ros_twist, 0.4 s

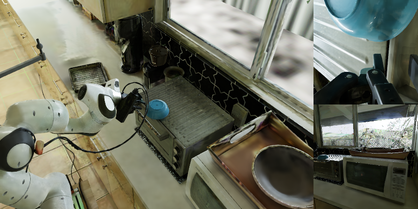R 486 315 262, 78 9 -62, -62 -10 -78, 32. Camera 111 -570 1173, 34 64 -69, 89 -46 0

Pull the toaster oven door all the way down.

twist: {linear: {x: -0.112, y: -0.012, z: -0.065}, angular: {x: -0.06, y: 0.20, z: -0.04}}
gripper: {position: 0.038}
